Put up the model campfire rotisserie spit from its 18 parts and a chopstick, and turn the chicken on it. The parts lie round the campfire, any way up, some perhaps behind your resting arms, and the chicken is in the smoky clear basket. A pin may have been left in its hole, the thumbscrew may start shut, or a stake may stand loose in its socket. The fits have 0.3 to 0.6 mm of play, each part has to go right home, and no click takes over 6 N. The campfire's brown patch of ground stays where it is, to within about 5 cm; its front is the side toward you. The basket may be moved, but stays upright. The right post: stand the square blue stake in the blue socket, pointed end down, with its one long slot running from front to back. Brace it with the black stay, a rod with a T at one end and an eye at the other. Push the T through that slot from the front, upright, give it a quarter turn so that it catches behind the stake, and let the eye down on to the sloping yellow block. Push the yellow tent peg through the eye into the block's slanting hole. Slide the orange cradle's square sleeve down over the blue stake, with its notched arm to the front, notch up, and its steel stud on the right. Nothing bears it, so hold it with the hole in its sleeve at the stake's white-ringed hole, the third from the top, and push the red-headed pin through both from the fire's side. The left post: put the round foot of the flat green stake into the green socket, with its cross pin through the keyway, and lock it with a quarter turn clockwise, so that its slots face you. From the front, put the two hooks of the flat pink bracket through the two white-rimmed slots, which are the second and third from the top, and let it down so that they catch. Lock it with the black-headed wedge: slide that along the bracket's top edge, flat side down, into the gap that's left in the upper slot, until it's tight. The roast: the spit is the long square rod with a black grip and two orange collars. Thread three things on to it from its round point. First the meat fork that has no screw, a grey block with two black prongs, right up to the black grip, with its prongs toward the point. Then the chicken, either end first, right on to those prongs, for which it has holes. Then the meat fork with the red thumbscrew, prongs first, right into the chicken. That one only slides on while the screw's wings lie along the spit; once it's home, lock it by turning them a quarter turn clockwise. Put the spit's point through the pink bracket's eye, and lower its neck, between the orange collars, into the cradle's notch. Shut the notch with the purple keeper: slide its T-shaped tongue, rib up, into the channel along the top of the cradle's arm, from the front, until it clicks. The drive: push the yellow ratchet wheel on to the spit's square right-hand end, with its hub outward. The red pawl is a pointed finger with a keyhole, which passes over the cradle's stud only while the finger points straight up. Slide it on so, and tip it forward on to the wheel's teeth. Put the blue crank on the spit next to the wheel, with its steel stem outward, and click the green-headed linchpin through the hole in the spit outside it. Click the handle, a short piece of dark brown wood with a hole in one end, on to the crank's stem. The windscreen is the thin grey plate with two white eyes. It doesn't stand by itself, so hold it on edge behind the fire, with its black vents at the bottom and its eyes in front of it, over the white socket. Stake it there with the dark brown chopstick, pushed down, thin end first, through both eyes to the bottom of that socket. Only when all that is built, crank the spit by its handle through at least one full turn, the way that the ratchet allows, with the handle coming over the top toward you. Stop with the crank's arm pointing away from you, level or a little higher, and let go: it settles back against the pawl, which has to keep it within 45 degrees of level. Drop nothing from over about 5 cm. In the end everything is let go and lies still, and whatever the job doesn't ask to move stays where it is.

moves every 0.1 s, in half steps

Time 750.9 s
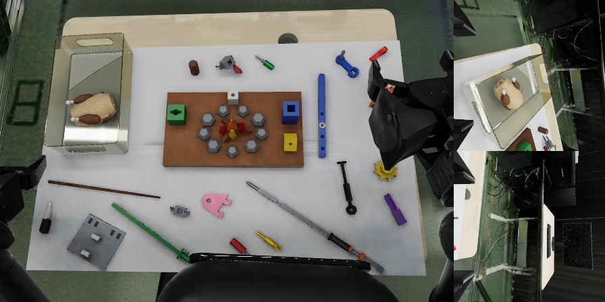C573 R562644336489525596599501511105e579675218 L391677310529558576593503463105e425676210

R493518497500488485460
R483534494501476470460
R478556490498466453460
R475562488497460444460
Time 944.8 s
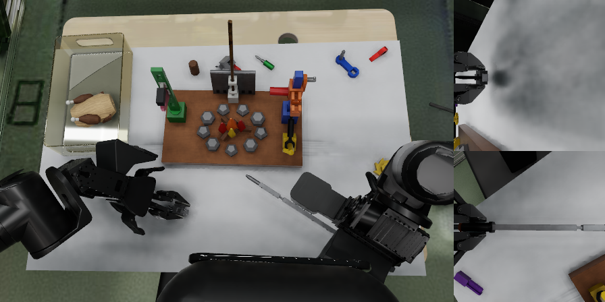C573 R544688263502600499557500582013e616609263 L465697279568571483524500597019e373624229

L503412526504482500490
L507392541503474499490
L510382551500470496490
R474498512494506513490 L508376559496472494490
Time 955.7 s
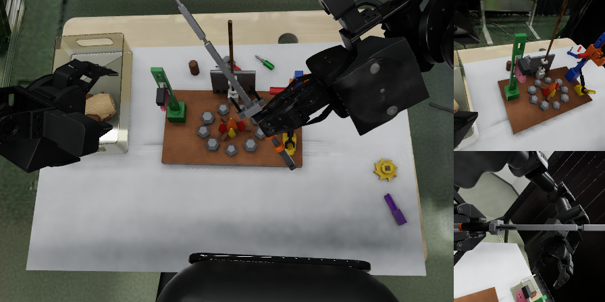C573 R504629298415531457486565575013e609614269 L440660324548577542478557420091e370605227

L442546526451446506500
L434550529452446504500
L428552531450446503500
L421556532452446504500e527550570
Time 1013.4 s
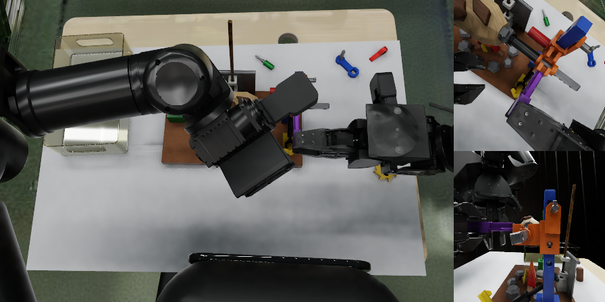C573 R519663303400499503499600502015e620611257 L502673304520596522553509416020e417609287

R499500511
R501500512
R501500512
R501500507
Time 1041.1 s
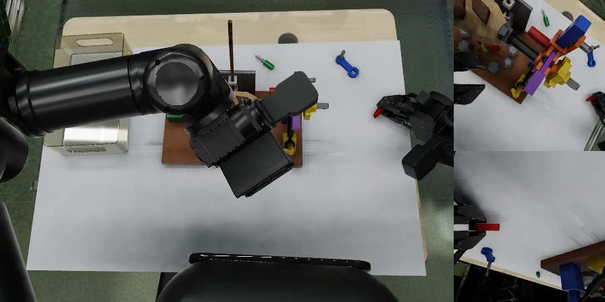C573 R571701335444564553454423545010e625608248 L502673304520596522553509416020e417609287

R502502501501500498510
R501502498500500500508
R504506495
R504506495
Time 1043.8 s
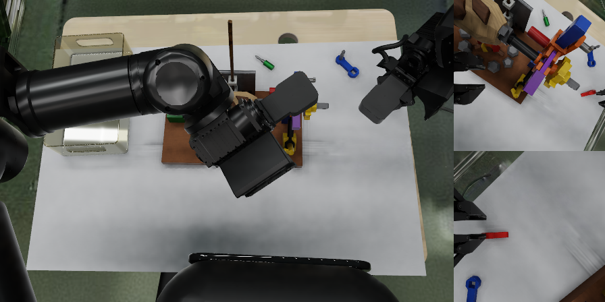C573 R572696334500600500428500569019e608599271 L502673304520596522553509416020e417609287

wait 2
R487496509500494500508
R476494518499490502508
R483496514499494502506
R497500505
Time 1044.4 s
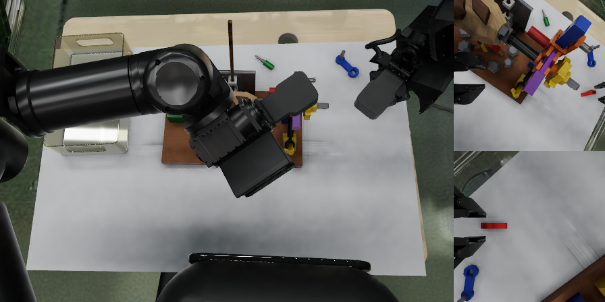C573 R568695337499600499425499566026e606599273 L502673304520596522553509416020e417609287

hold
hold
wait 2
R501516498
R503530499
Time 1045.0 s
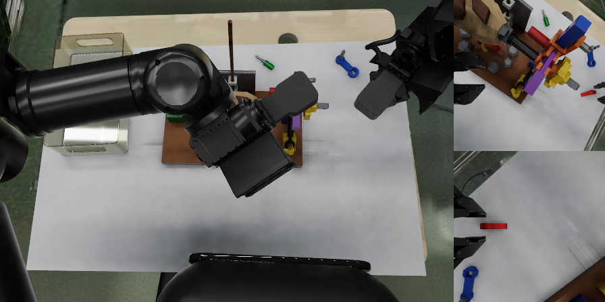C573 R568696337499600499425500566026e605600274 L502673304520596522553509416020e417609287

R503538499
R503540499
R501532498
R502524496
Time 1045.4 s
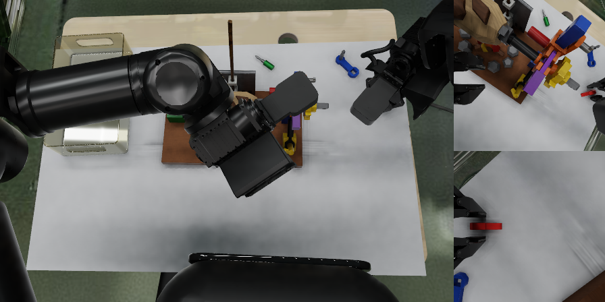C573 R568703337499600499425500566026e604603275 L502673304520596522553509416020e417609287

R503514499
R503506499
hold
hold
hold
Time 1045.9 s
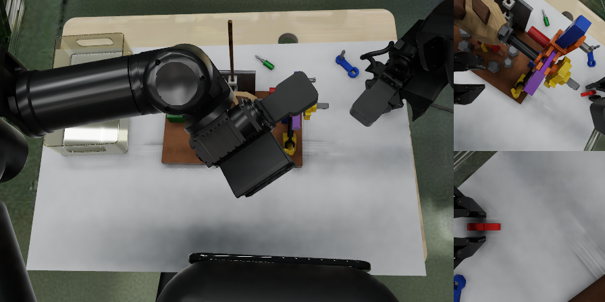C573 R569704337499600499425500566026e604603275 L502673304520596522553509416020e417609287

R502502501501498498474
R500500500501498498474
R500500500500500500484
R501502498500500500491
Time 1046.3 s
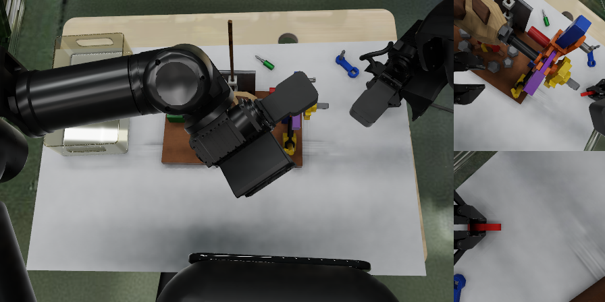C573 R568704337499600499425500566010e604603275 L502673304520596522553509416020e417609287

R501500498500500500491
R501500498500500500491
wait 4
R498480499 L495472506507508490500
R496458500 L490442511516518479500
R482426501501502507491 L487418514526528468500
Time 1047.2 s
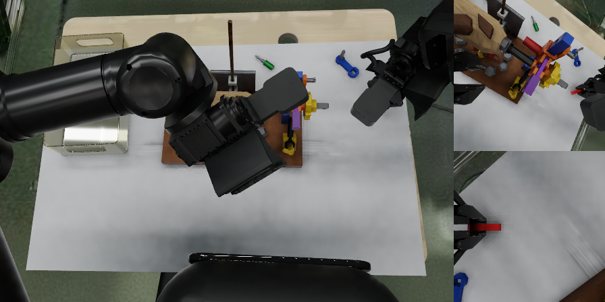C573 R568699335499600498425500566010e605601274 L501666306532591527546510412020e410610283

R470408497501502512491 L488412512528536462500
R452390493502504521491 L488410512530538459500
R434380489503508528491 L488412512534538456500
R425376485501510536491 L487414509536538455500e390520390
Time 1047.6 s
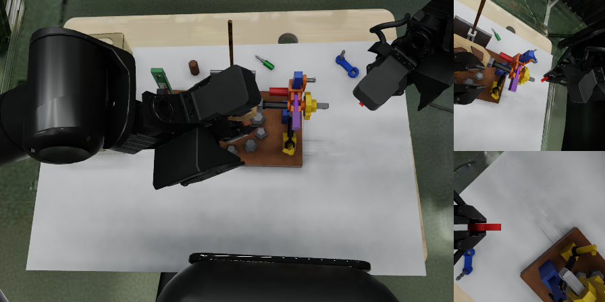C573 R557678333482598498429489570010e611595268 L499649309563571532527519405020e393617270

R418376482500512542491e536494460 L485412504537544453500e391504370
R416380481501514551491e540506457 L482412501539548454500e409500372
R410384476500516557491 L480420500538544456500e440504397
R411392474498518561491 L477422507532538460500
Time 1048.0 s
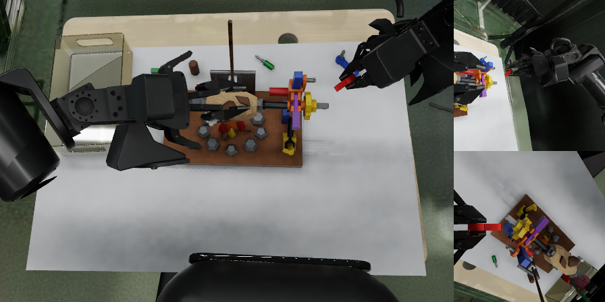C573 R539655328447585501447466577010e618594260 L497630310590538521506539408020e378618250

R407394472497518563491 L475422517528534462500
R403400471497518563491 L477430520523526469500
R401406467497518565491 L482442520515518476500
R400416465496516560491e513532482 L490468513508508488500
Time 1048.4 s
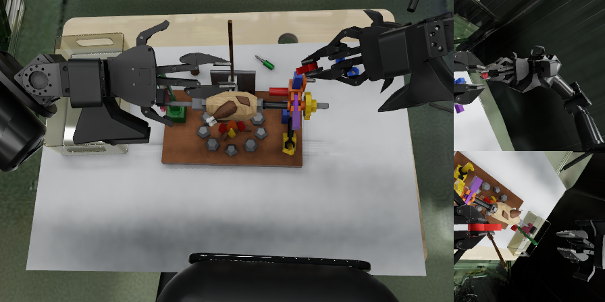C573 R519634323415552511479449584010e622597254 L493616312598516508499552414020e378621248

R399426462496514556491e505534494 L496490509
R411448463498510543491
R427470468499506530491
R456486480500502515491
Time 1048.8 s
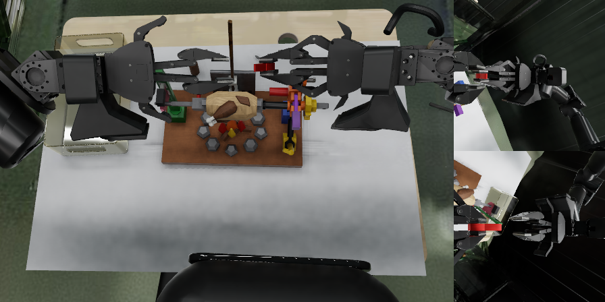C573 R504624318405527518501447585010e622601254 L493616313598516508499552415020e378621248

R484496488
R498496499
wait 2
L514502498499502502500
L530504496498502504500
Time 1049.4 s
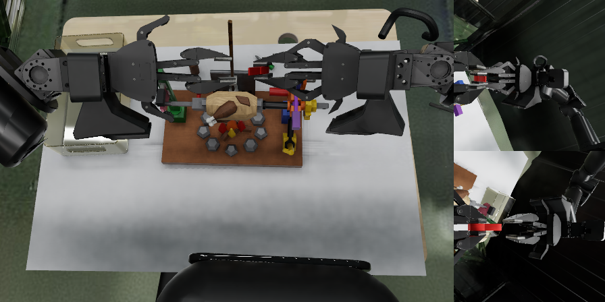C573 R502624317405526517501447585010e622602255 L495616313598517508498551414020e379622249

L537504495
L537504497
L529506500
L522504499
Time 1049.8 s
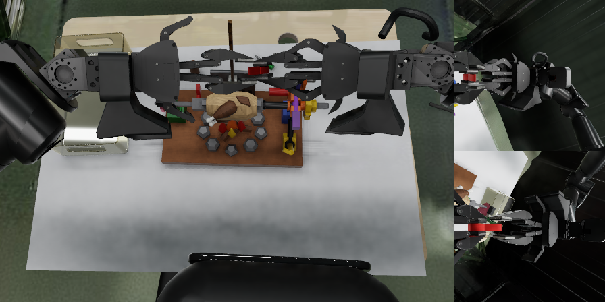C573 R502624317405526517501447585010e622602255 L501617313598517508498551414020e382624254

L512502499
hold
hold
hold
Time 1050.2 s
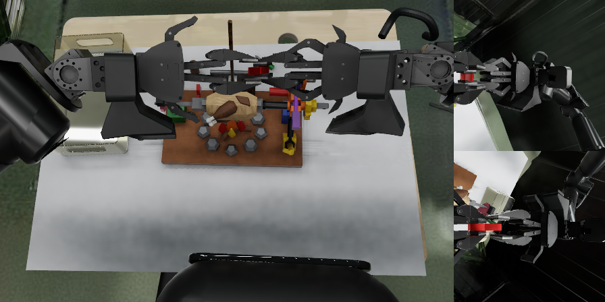C573 R502624317405526517501447585010e622602255 L502617313598517507498551414020e382624254

L500500500502500501479
L500500500502500501479
L500500500500500500488
L500500500500500500491
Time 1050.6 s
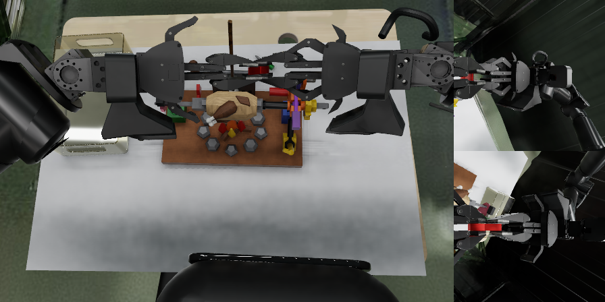C573 R502624317405526517501447585010e622602255 L502617313598517508497552415009e382624254

L500500500500500500491
L500500500500500500491
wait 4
R500502500500500500520
R500500500500500500520
R500500500500500500517
R500500500500500500506
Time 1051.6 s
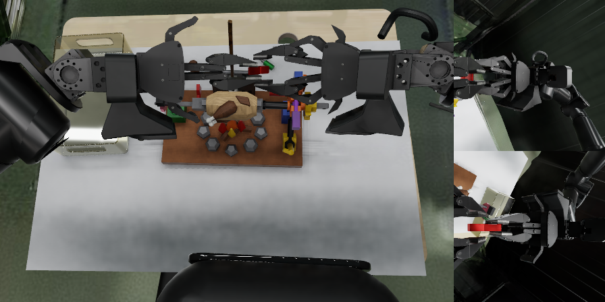C573 R502624317405526517501447585028e622602255 L502617313598518508497552415009e382624254

hold
hold
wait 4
R518498495 L489508499
R535494490501498498500 L476514500502502501491
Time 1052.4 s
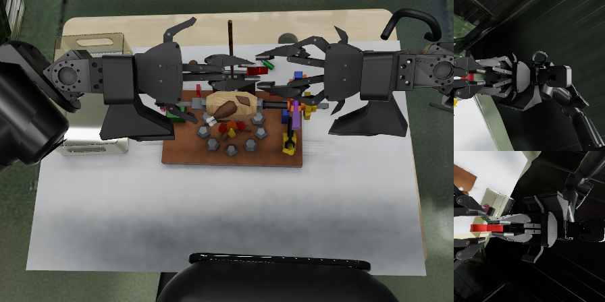C573 R504624316405526516500448585029e623602254 L501618313598517507497553415009e382625254

R546510482496494489500 L486540487507514508491
R545526474494490484500 L505558476515522511491
R539564463486482469500 L527572462519534516491
R533596452476474456500 L535578452526542521491
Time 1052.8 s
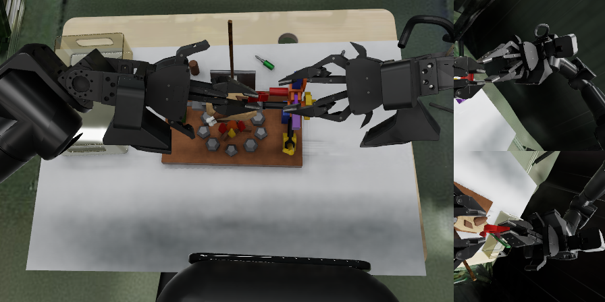C573 R512631310408540506485454587029e625601249 L502628307597525493479560423009e384628255

R540602446469472453500 L542578451529546522491
R548598443465472453500 L542576453530550525491e566542553
R550576455467480463500e490510517 L543574454528548524491e570540550
R545554466471486471500e495512511 L543572456527542519491
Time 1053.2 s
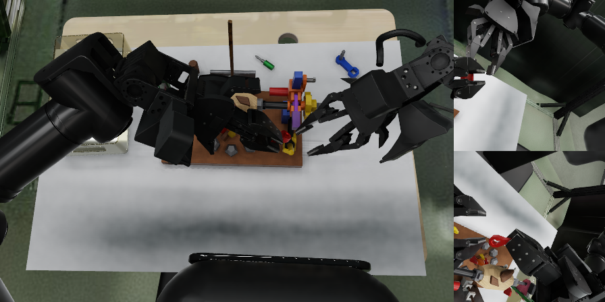C573 R523651297429566474456488589029e623601253 L512645295581548467442568455009e398636266

R525526483484496486500 L536564460519532516491
R505508498 L530554468515524511491
L517528483508512506491
L504510495
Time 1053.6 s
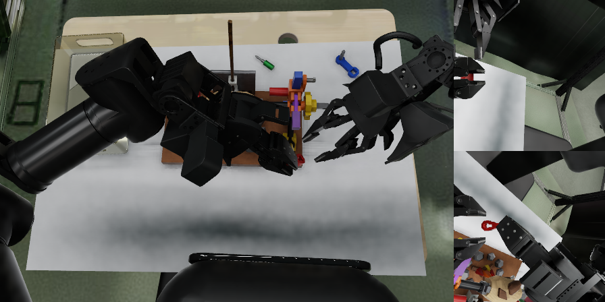C573 R525654296432567470455494589029e622602254 L517654290573556461432567470009e405638271

hold
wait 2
R490508493503498499500
R482516487
R477522483
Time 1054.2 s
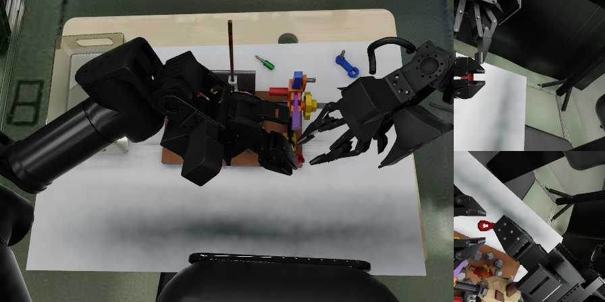C573 R522655295432568471455493589029e622602255 L517654290573556461432567471009e405638271

R476526485
R481522489
R487518490
R494510495
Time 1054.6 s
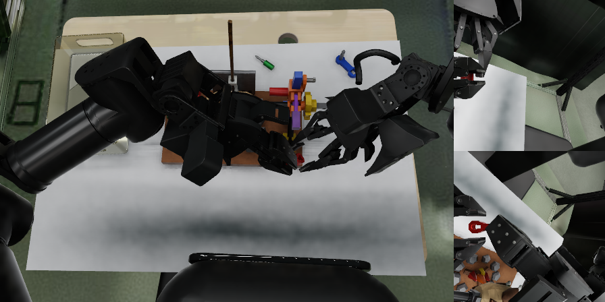C573 R519659294432568471454493589029e621603256 L517654290573556461432567471009e405638271

R497506497
hold
hold
hold
R500500500501500498471
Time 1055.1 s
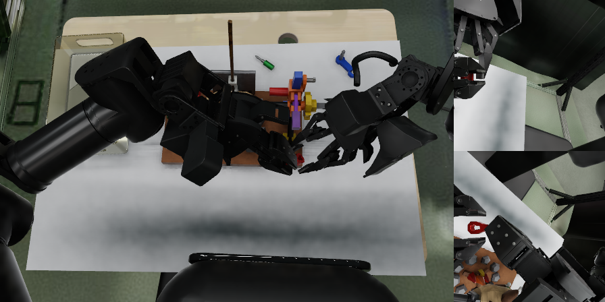C573 R519659293433568471454493589024e621603256 L517654290573556461432567471009e405638271

R500500500501500498471
R498498499500498500482
R498498499500498500483
R501498498500500500483
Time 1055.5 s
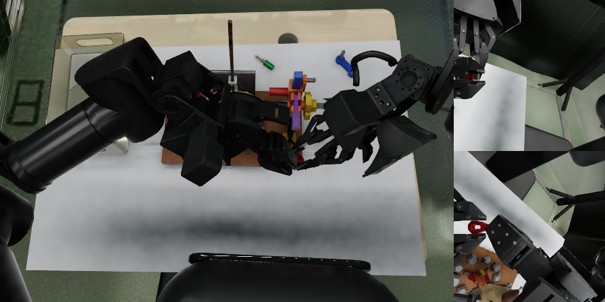C573 R519659293433568471454493589018e621603257 L517654290573557461432567471009e405638271

R501498498500500500483
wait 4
L500500500500500500514
L500500500500500500514
L500500500500500500512
hold
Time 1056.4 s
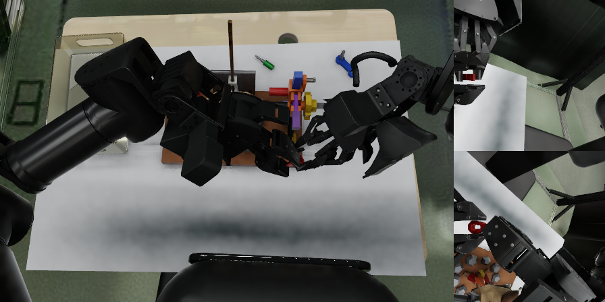C573 R519659293433568470454493589018e621603256 L517654290573556461432567471021e405638271

hold
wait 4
R512506499 L488488508
R524512496498502504490 L476478513502500501500
R533490520496510514490 L474472519514496502500
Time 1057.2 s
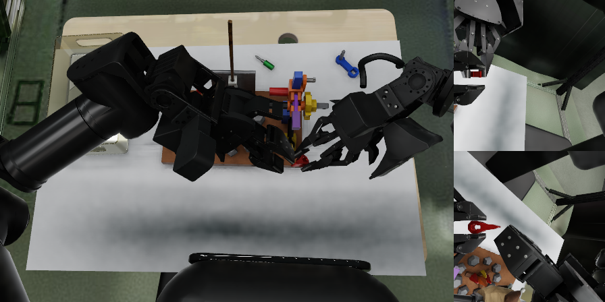C573 R521659293431566471455492589018e622604254 L514652291572558462432567471022e403637271

R536466541493516521490 L479472517522496504500
R538452570488526536490 L502478521541494506500
R537452586484532548490 L522490528559490510500
R541482596483538552490 L535492538569492508500
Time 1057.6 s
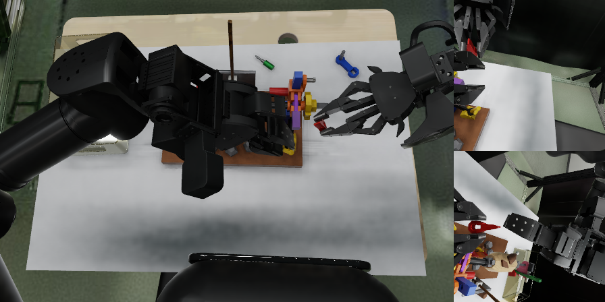C573 R528649307411540481475490596018e624608250 L515649298570570489429570490022e401633272

R540502595482538553490 L540492552572494507500e526506516
R533534590481536551490 L541488569570496506500e535510520
R529554586482532544490e467584529 L542480581571498504500
R508558559487520529490e466574526 L539474597572498502500
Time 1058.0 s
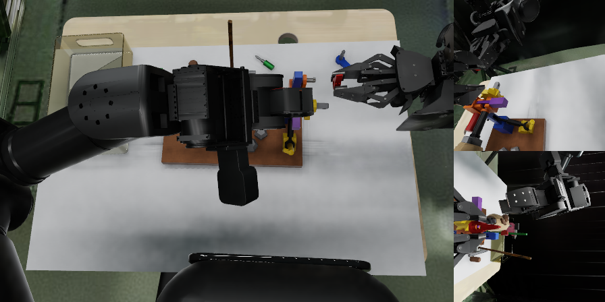C573 R535653325400506500500497600018e620619254 L523646315567567530426563524022e407633276

R488546536492512516490 L539474602572500502500
R475524517497504507490 L535474606569500503500
R472512509 L535474606566502504500
R483502503 L529482590551502504500
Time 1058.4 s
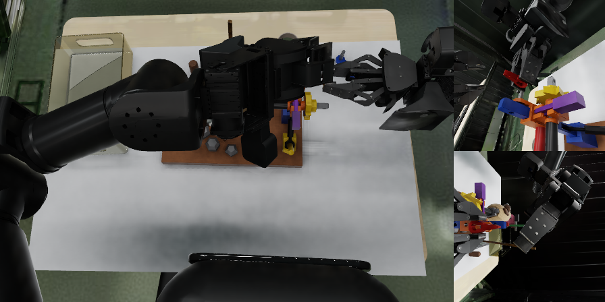C573 R531657329400501504504499600018e617624257 L530640337567546559426543551022e413631280

R491502500 L521492574536500503500e528508511
R496502500 L511500538519500502500e518510504
R496502500 L502504510
R496502500
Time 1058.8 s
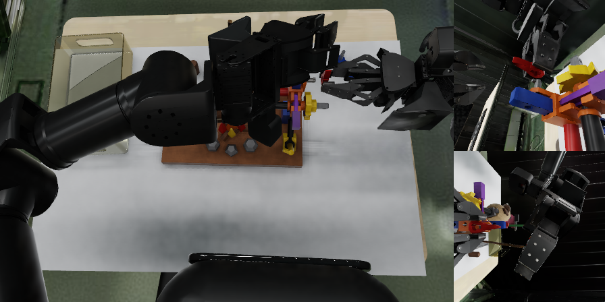C573 R531657329400501504504499600018e616625257 L532639344566539564425536556022e416632281

R496502500
hold
hold
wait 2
R496500498503500495490
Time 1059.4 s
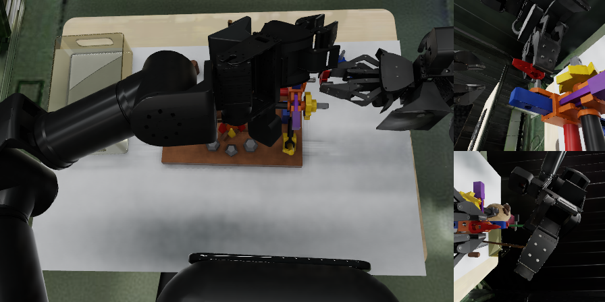C573 R530658329400502504504499600018e616625257 L532639344566539564425536556022e416632281

R490500498508498488490
R490494498506498492490
R491494500
R491498500
